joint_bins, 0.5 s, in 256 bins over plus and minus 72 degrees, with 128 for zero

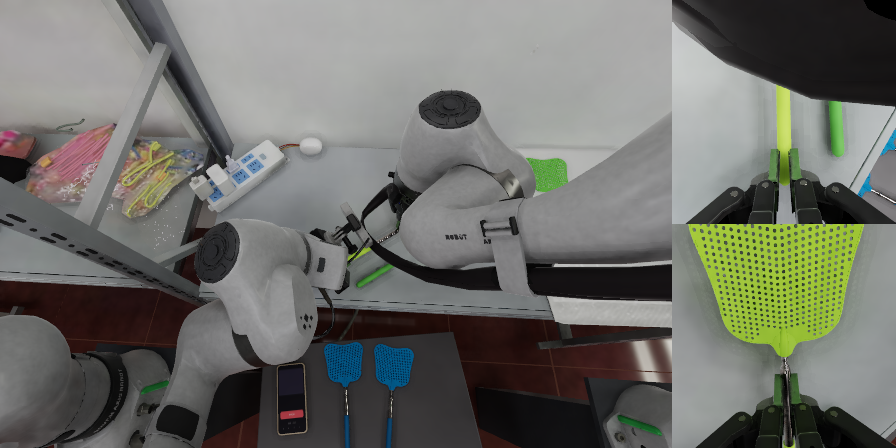R joints 69 25 -17 -125 11 148 102, 351 -38 40, 2 -1 -100, -82 -57 -1, 8. L joints 28 -68 -106 -152 -122 131 71, 263 91 34, 27 -38 -89, -82 -58 0, 12. Camera 66 71 654, 42 6 -91, 7 -100 -3

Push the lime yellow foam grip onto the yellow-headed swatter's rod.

123 128 135 129 138 130 121 1 129 126 127 129 118 129 133 0
